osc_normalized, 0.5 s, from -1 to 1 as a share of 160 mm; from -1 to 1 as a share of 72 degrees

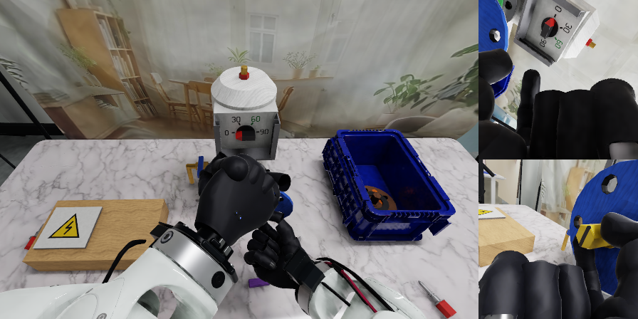R 407 -49 212, 84 29 45, -19 -63 75, 16, tips -10 -144 194, -1 -160 185, -30 -138 95, -13 -136 83, 2 -128 80. L 382 -16 325, 60 1 -80, 72 -45 53, 20, tips -30 153 183, -20 170 179, -29 139 86, -18 136 76, 1 130 70. Camera 166 -11 624, 68 0 -73, 0 -100 0

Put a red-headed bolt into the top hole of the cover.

[0.097, 0.107, -0.234, 0.342, 0.243, 0.145, 1.00, 0.000, 0.000, 0.000, 0.000, 0.000, 0.000, 0.000, 0.000, 0.000, 0.000, 0.000, 0.000, 0.000, 0.000, 0.000, -0.106, 0.428, -0.479, 0.163, -0.172, -0.335, 0.34, -0.024, -0.027, 0.016, -0.019, 0.032, 0.018, 0.000, 0.000, 0.000, 0.000, 0.000, 0.000, 0.000, 0.000, 0.000]
